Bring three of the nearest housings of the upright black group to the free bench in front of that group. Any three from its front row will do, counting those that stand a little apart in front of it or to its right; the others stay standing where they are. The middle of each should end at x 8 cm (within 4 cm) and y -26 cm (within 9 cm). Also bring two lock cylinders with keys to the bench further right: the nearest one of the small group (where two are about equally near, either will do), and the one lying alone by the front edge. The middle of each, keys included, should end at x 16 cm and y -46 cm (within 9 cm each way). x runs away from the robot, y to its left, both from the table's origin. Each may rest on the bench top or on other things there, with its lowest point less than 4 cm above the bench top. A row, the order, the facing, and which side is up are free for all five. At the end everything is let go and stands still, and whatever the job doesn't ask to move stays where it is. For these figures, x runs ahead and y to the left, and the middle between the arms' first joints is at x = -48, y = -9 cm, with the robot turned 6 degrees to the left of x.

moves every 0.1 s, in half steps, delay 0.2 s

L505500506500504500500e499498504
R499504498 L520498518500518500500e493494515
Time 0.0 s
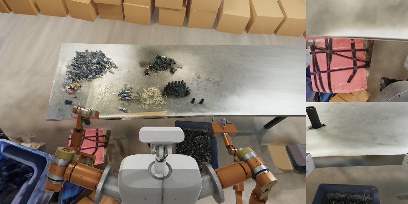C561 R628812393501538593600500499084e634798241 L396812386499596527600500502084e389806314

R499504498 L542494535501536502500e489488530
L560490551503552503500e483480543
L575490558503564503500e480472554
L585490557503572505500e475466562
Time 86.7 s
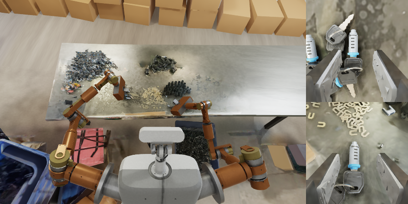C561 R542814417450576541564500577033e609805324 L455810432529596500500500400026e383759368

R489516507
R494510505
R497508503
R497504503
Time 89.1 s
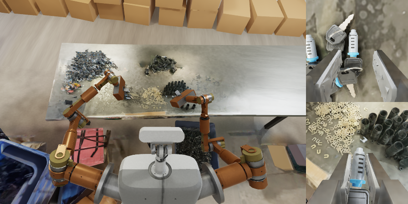C561 R543789421459576551578500563012e596799334 L455810432529596500500500400026e383759368

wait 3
R510500507e501498504
R544498526500504500500e504496507
R588500547500508500500e507494511
R627504563501512498500e513494512
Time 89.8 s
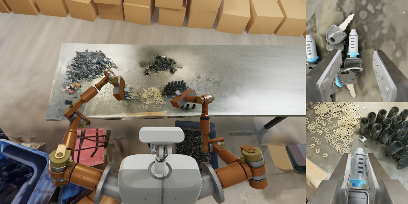C561 R544790421459576550578500563012e596799334 L455810432529596500500500400026e383759368

R656508565501514498500e518492516
R679516558500516500500e522492517
R689524544499516502500e525494516
R684530528499514502500e525494516
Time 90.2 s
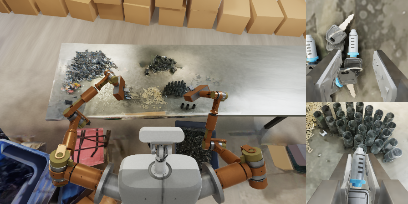C561 R573791435464576554583499556012e598797337 L455810432529596500500500400026e383759368

R669534515499514502500e525494514
R639534502498512501500e521494513
R606528496498508501500e516496509
R564516496e511498505
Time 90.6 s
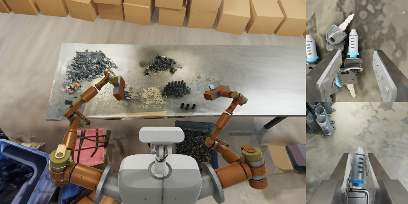C561 R607797440469576557588500548012e603796339 L455810432529596500500500400026e383759368

R521504498e504500501
hold
hold
hold
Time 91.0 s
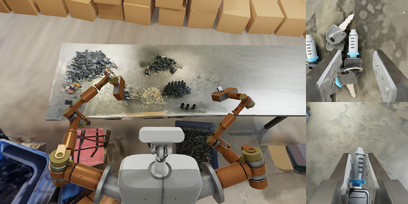C561 R623801440471576557590501545012e606795341 L455810432529596500500500400026e383759368

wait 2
R500522500
R500544500
R499550498e519524464
R501552498e526524462
R504552499
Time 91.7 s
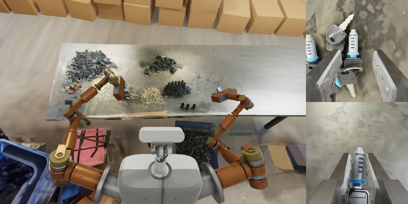C561 R623806440471576558590501545012e606797338 L455810432529596500500500400026e383759368

R502550501
R501534498
R502516499e520510481
R498510499e524510484
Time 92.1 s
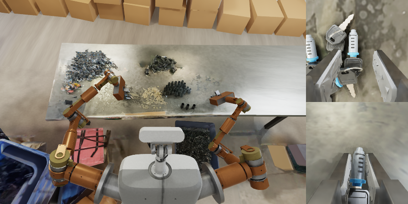C561 R624816440471576558590500545012e609800332 L455810432529596500500500400026e383759368

R496508499
R502504501500502500521
R502502501500502500521
R501500498500500500506
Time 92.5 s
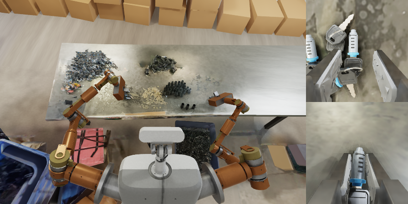C561 R622819440470576557589501545019e611802330 L455810432529596500500500400026e383759368

hold
hold
hold
R500482500
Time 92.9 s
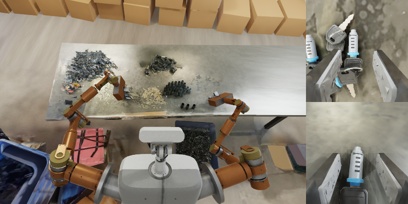C561 R622819440470576557589501545032e611802330 L455810432529596500500500400026e383759368

R500464500
R500458500e523496513
R501456502e528496512
R502452501
R500448500
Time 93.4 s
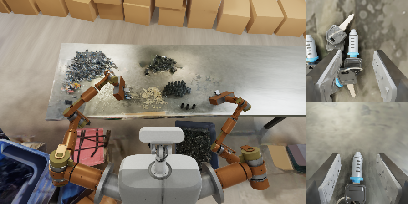C561 R622814439470576557590502544032e613801332 L455810432529596500500500400026e383759368

R499468502
R501490502e512500502
Re512502495
hold
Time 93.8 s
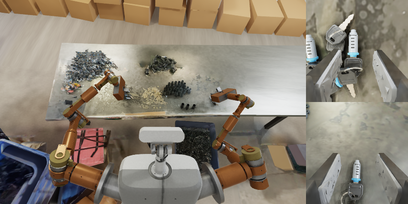C561 R622804440470576558589501545032e615799336 L455810432529596500500500400026e383759368

hold
hold
L502508501
L504516499500498500500
L505516497
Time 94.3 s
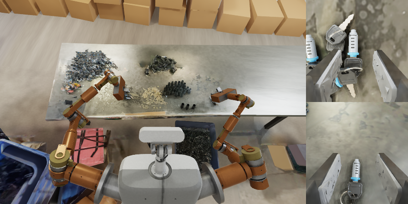C561 R623804440470576558589501545032e617799336 L455810432529596500500500400026e383760368

L502514499
L504512499500498500500
L504512499
L502510499
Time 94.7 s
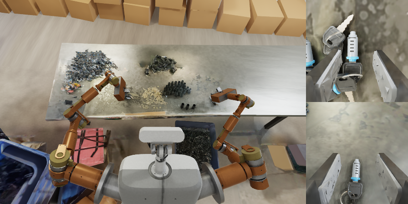C561 R623804440470576558589501545032e617799336 L456813432530595500501500400026e383761367

L502510501
L502510501
L502510499
L502508499
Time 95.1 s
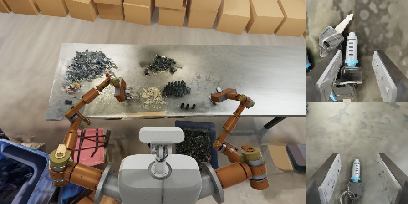C561 R623804440470576558589501545032e617799336 L456815432530595501502500400026e384761367

L502508501
L502506501
L502506501
L502506501
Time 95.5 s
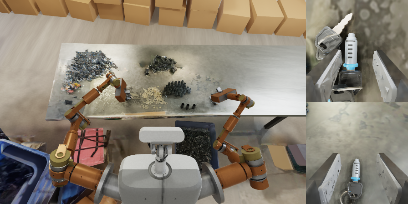C561 R623804440470576558589501545032e617799336 L457817432530595501502500400026e384762367

L500506500
L502504499
L502504501
L500504500499498502494
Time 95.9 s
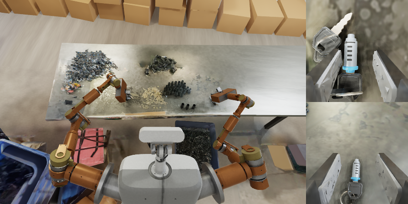C561 R623804440470576558590501545032e617799336 L457818432530595501502500400026e384763366

L500504500499498502494
L502504501
hold
L500504500500500500494
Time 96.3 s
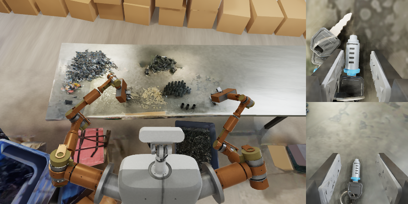C561 R623804440470576558589501545032e617799336 L457818432529596501503500400022e385763366

L502506501500500500494
L502506499
hold
hold
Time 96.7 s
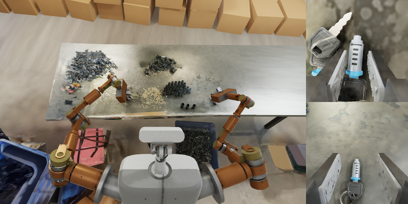C561 R623804440470576558589501545032e617799336 L458819432529596501503500400017e385763366

hold
L500502500500500500492
L500502500500500500492
hold
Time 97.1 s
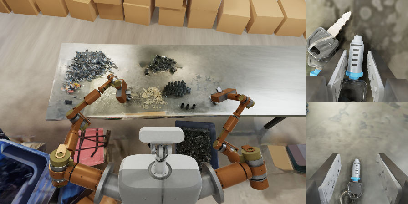C561 R623804440470576558590501545032e617799336 L458820432529596501503500400015e385763366

hold
hold
L500500500500500500504
hold
hold
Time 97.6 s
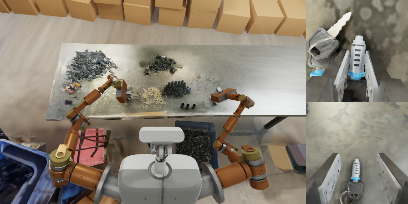C561 R623804440470576558590501545032e617799336 L458820432529596501503500400012e385763366

hold
L500488500
L500476500
L499472502
L499472502
L500474500
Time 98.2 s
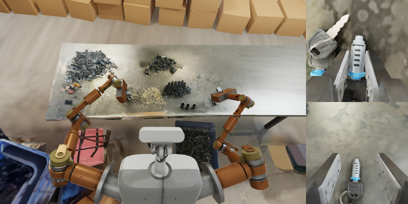C561 R623804440470576558590501545032e617799336 L458818431529596500502499400012e385763367

L500472500
L499470502
L499474502
L502474501
